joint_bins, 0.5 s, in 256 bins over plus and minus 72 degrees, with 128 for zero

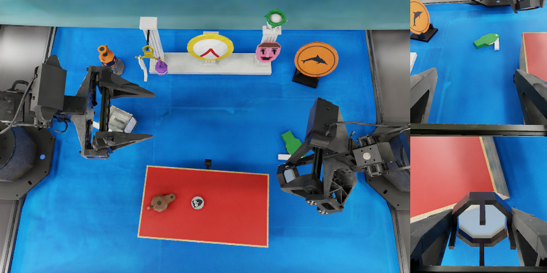R joints 11 -27 53 -3 27 37, -51 -158 144, -8 60 -79, 90 -30 -32, 49. L joints 11 -27 64 21 -25 -13, 37 106 218, 4 -97 -22, -100 -3 -8, 69. Camera -137 -2 687, 28 1 -96, 2 -100 -1

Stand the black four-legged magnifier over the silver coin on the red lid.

113 129 129 132 79 159 21 129 154 115 125 101 128 254
